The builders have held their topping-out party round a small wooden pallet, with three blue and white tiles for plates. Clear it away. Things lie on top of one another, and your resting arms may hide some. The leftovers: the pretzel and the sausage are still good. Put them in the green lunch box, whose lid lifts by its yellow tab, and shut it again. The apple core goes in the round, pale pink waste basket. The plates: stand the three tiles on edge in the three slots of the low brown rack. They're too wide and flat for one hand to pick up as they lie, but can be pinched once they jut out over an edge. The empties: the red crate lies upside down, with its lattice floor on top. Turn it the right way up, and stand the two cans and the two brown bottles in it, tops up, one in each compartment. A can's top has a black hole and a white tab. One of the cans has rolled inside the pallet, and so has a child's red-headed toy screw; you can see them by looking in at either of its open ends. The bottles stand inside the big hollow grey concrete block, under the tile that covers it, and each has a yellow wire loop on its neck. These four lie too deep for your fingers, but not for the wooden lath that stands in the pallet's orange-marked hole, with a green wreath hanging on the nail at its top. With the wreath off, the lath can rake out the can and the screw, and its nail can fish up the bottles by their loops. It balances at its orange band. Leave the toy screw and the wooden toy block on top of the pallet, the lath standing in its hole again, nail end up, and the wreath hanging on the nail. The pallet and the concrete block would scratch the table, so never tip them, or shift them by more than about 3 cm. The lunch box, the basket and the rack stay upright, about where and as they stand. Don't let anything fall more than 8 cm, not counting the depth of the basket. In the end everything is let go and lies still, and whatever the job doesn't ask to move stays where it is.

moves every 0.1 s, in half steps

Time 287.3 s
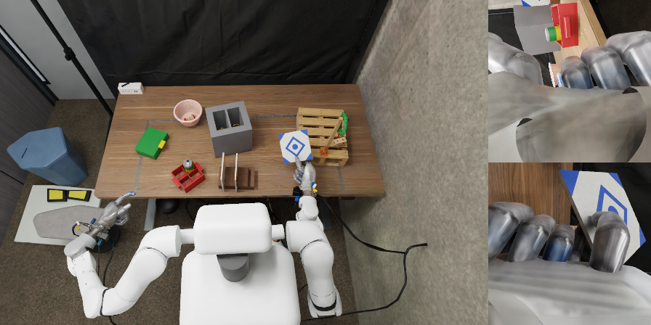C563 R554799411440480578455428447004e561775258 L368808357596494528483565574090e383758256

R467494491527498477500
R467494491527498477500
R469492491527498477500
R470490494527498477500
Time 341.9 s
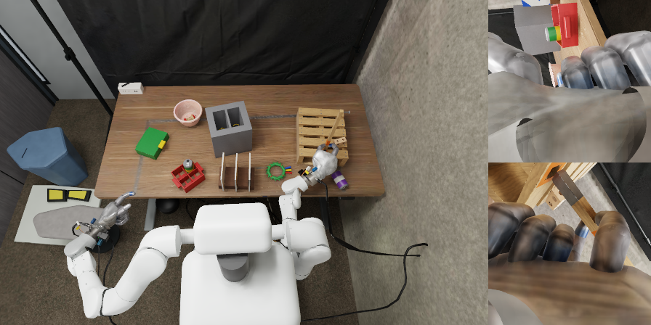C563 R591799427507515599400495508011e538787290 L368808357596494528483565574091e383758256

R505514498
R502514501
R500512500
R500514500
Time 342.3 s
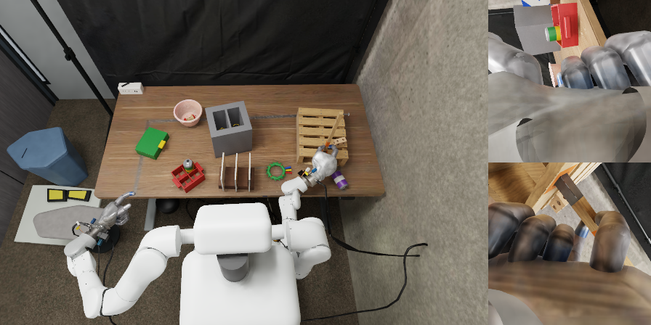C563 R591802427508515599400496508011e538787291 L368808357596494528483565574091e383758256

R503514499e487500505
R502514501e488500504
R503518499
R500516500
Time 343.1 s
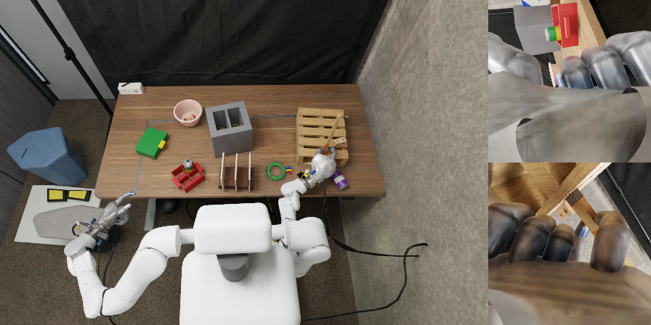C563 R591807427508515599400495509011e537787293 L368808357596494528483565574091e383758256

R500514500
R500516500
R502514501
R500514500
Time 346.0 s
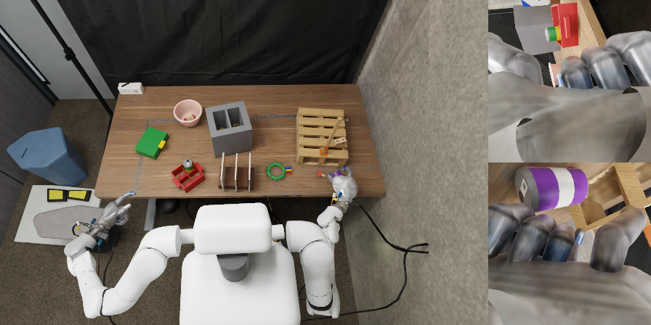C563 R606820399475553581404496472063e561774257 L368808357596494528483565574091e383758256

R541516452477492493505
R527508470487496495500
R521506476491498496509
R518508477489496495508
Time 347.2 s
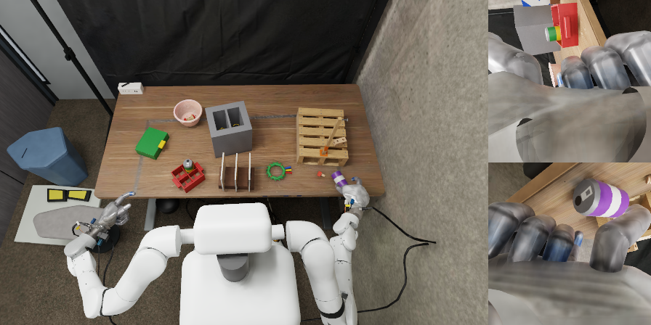C563 R615825387473570566406496466072e570766250 L368808357596494528483565574091e383758256

R506500496
hold
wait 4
R500512504
R500526511498498499500
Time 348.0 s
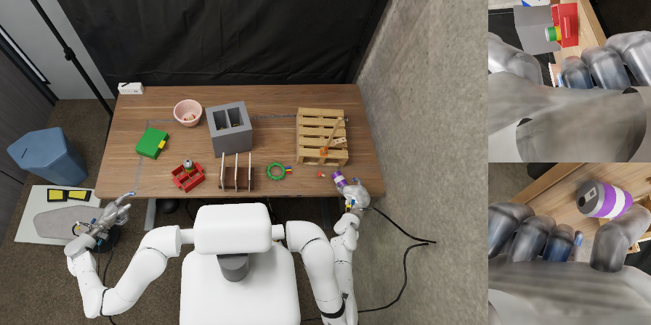C563 R616827387473571566406496466072e571766251 L368808357596494528483565574091e383758256

R496534516
R495534517500498500500
R494536515501496503500
R496536516
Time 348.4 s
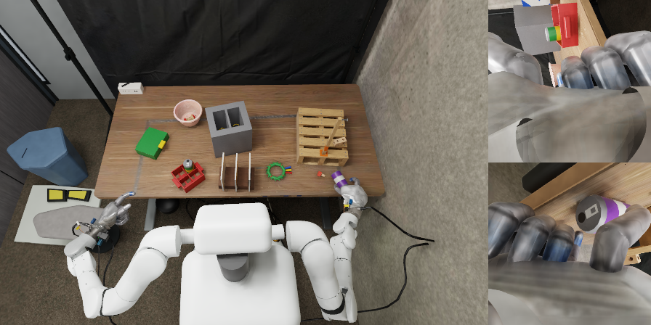C563 R616834390472571565407495464072e572769254 L368808357596494528483565574091e383758256

R498524510500500500460
R496508505500500500460
R497500503500500500460
R497502501500500500460
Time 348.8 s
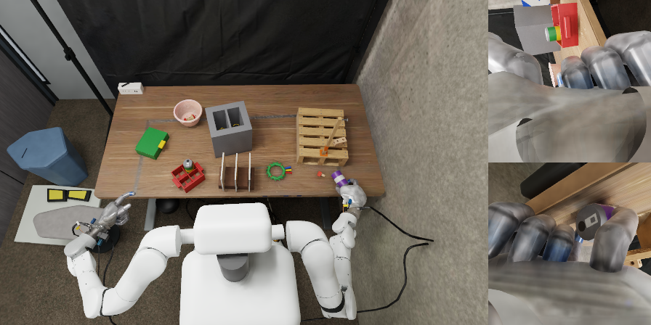C563 R615835391472571565407495464045e572770256 L368808357596494528483565574091e383758256

R497502501500500500460
R497502501500500500460
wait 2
R500478500
R500456500
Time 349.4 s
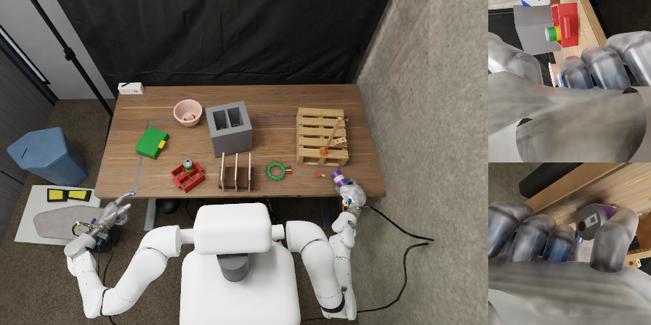C563 R615834391471571564407495464045e572769255 L368808357596494528483565574091e383758256

R502438501
R503436499
R503460499
R503482499
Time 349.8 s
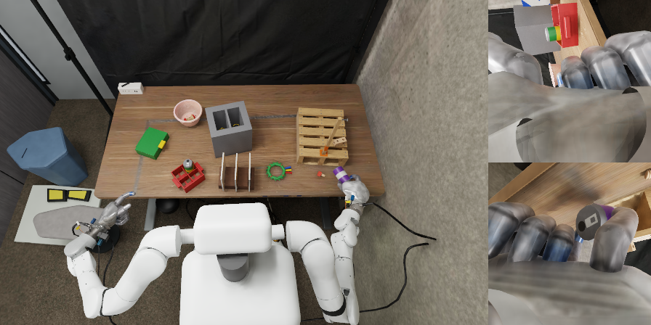C563 R615825391472571565407496464045e573767252 L368808357596494528483565574091e383758256

hold
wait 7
R472488504503492493490
R446476506508486486490
R426474506508482486490
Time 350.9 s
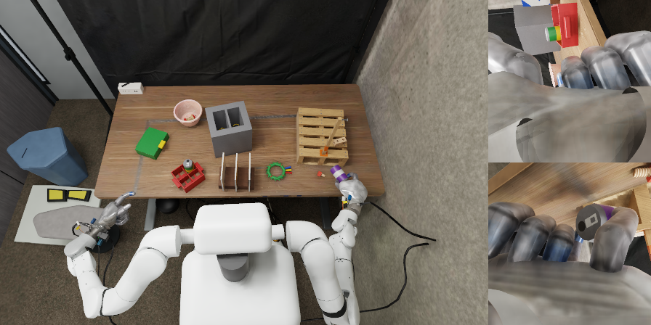C563 R609821392473570566409503459045e572765251 L368808357596494528483565574091e383758256

R445486503504488491490
R446484504506488490490
R437476506508484486490
R424474505508482486490
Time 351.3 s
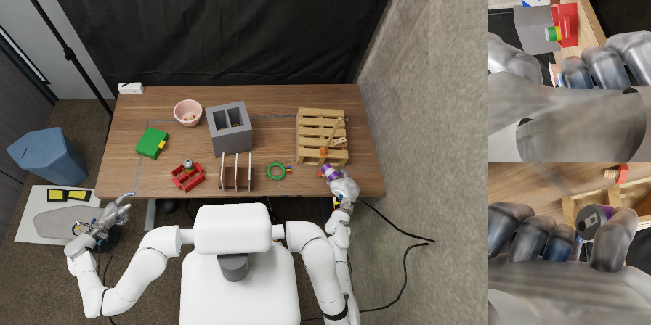C563 R598816392473570566414513451045e572764248 L368808357596494528483565574091e383758256

R446482504506488490490
R446482504506486490490
R437476506506484485490
R423470507508482486490
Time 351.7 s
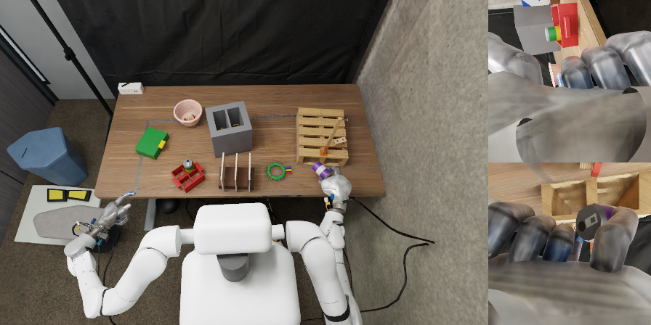C563 R587811393473569567421524444045e572762247 L368808357596494528483565574091e383758256

R444482505506488492490
R446484504506486490490
R438476504508484486490
R424470505509482484490
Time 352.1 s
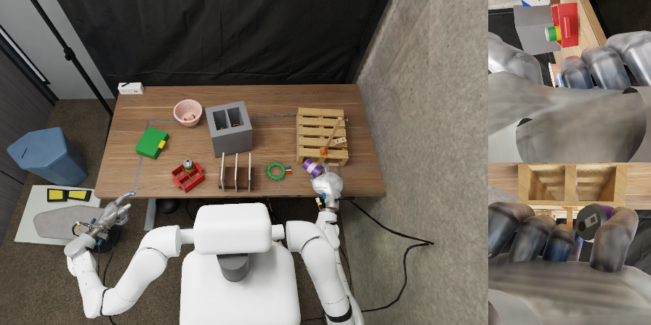C563 R576807394473568568429534438045e573761246 L368808357596494528483565574091e383758256

R446480504504488491490
R446482504506488492490
R438476504508484486490
R424472505509482484490
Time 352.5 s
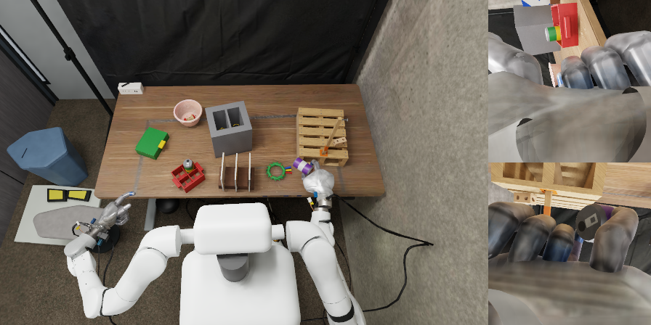C563 R565802395473567569439543434045e574760246 L368808357596494528483565574091e383758256

R446480504506488490490
R446480504506488492490e516498509
R439476507508484486490e521498513
R423468507509482484490
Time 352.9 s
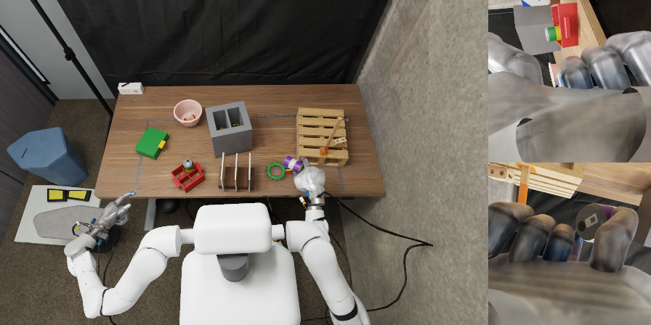C563 R554798396473567569449552431045e577760248 L368808357596494528483565574091e383758256

R448480505506488490490
R446478504506486492490
R437476506508484486490
R425468508509482484490
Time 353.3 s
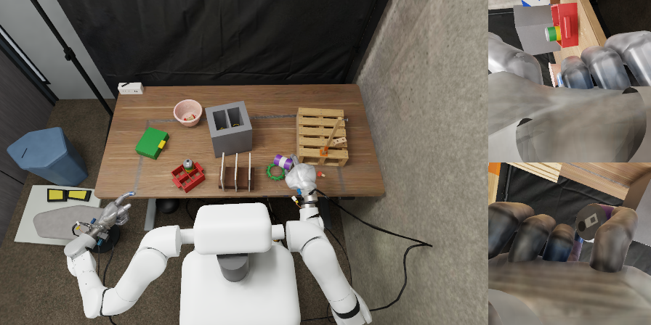C563 R543793397473566570461559429045e579761250 L368808357596494528483565574091e383758256

R446478504506488492490
R448476505506488490490
R438474504508484486490
R426466506511482485490
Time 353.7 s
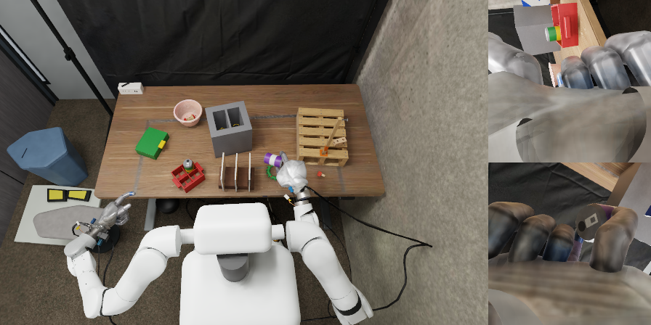C563 R534789398472565570472565429045e580762253 L368808357596494528483565574091e383758256

R448478505506488490490
R446478504506488492490e521504528
R438476504508484486490e526506537
R424468505511480485490
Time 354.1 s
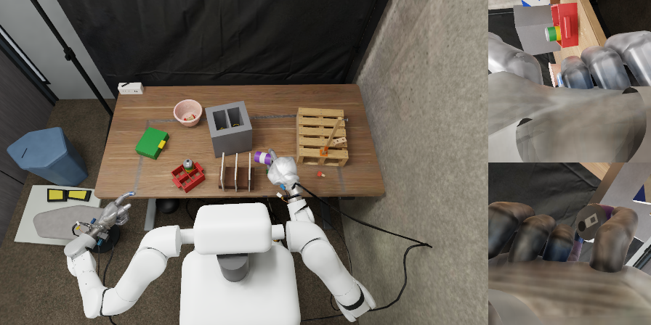C563 R521784399472564571487571431045e584763259 L368808357596494528483565574091e383758256

R448478505506486490490
R447480502507486488490
R434482503507484483490
R428478503507482483490
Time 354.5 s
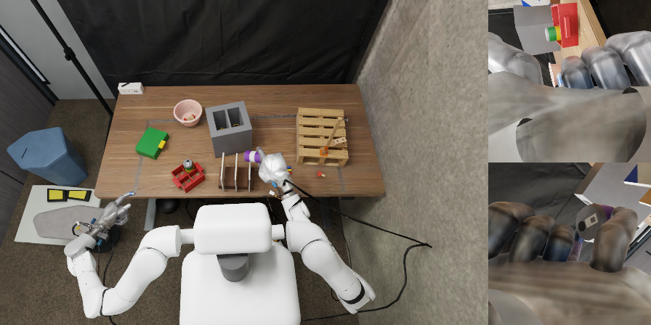C563 R510780400471564571501574433045e586766265 L368808357596494528483565574091e383758256

R426480502508480482490
R422484500509480478490
R433486500508482482490
R433490500507480483490e519508560
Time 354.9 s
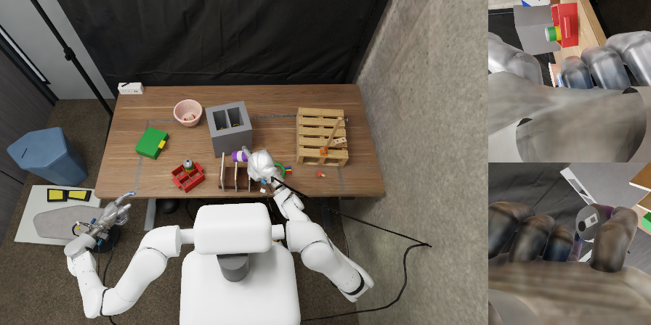C563 R497778400471565570519576438045e588768274 L368808357596494528483565574091e383758256

R426494500507480477490e518508570
R438496498506484481490
R437498496506482481490
R431506495506478474490
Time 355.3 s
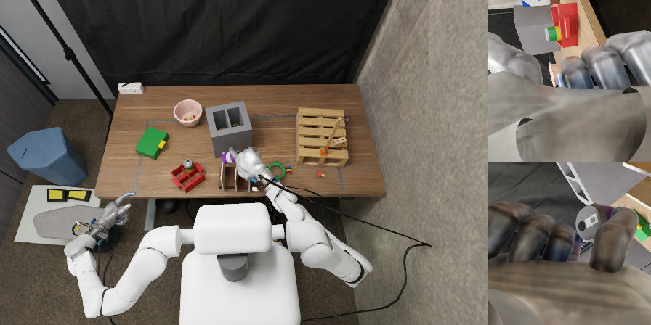C563 R484778400473567569538573444045e589770285 L368808357596494528483565574091e383758256

R443502496506482481490
R445502497506484481490
R435512495506482474490
R445506497506484481490
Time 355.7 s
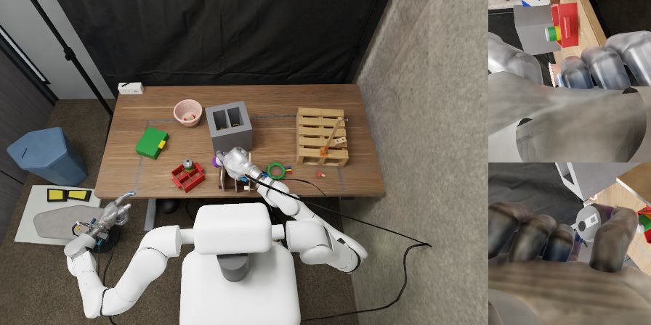C563 R473780399475569568555568452045e588773297 L368808357596494528483565574091e383758256

R445510497506484481490e490506567
R437522496504482474490e482506579
R448516494505484478490
R448512496504484480490
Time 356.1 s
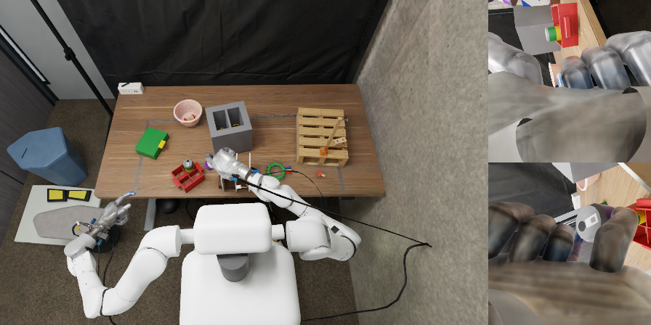C563 R463783398479570568570559460045e584774310 L368808357596494528483565574091e383758256

R440522494504482474490
R450514496504484480490
R447514498505484478490
R439524496505482472490
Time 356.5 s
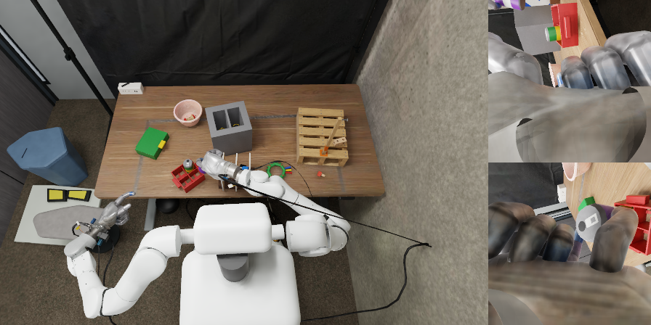C563 R453788397484572567583547469045e577775322 L368808357596494528483565574091e383758256

R448514494504484480490
R450514496504484480490
R441526495504482474490
R450516496504486480490
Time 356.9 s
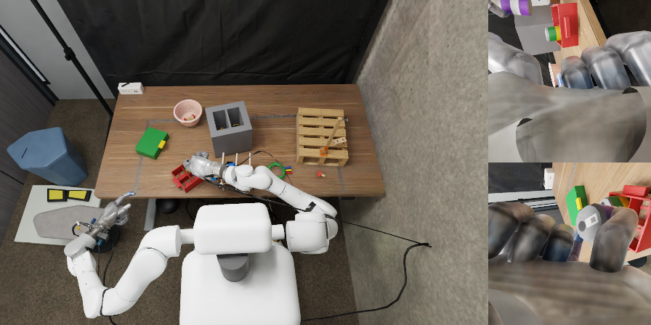C563 R442791396487573567592534480045e566775335 L368808357596494528483565574091e383758256

R448516496505486478490e451478566
R441526495505482472490e436468577
R450516495504484480490
R458516498503486482490
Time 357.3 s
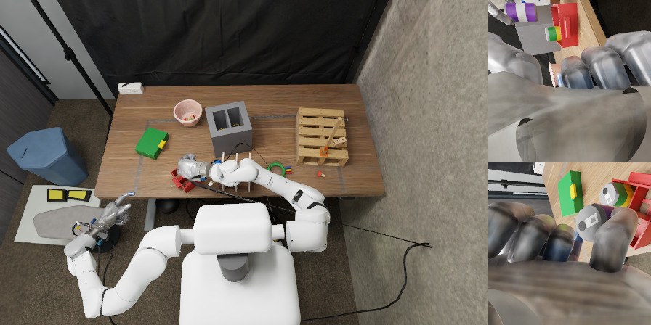C563 R432794395491573568597521490045e555771346 L368808357596494528483565574091e383758256

R460522498505486478490
R456518497504486480490
R470514500502492486490
R484520502502496490490
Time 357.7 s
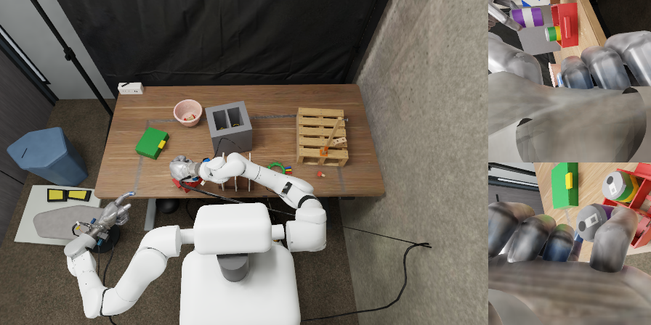C563 R425797394494573568599511498045e546767352 L368808357596494528483565574091e383758256

R491524501501496492490
R492524499500496494490
R491518501
R494518500502498496490
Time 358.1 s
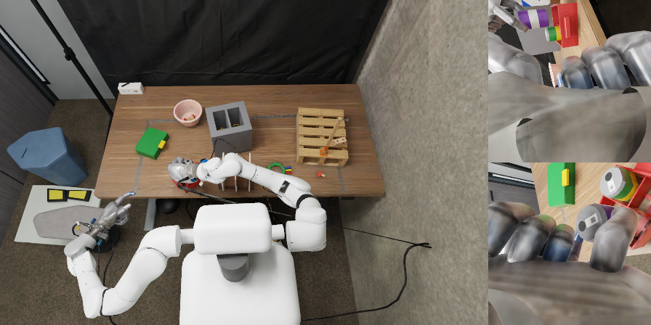C563 R423801394495572569600507500045e544766353 L368808357596494528483565574091e383758256

R494518498
R494516500502496496490
R496514500e495490511
R497508501
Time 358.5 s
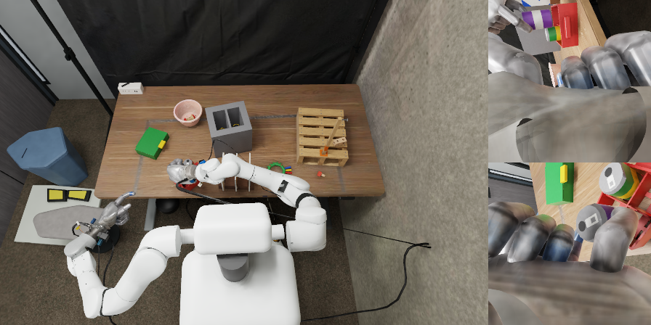C563 R422803394495572569600506501045e543765354 L368808357596494528483565574091e383758256

R502506501
R504506502
R504504502
R504504502
R504504502
R502504501
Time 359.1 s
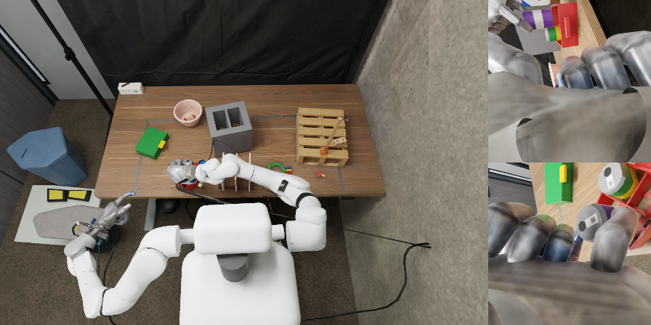C563 R422804394495572569600506502045e543765354 L368808357596494528483565574091e383758256

hold
hold
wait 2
R499504502
R499508502
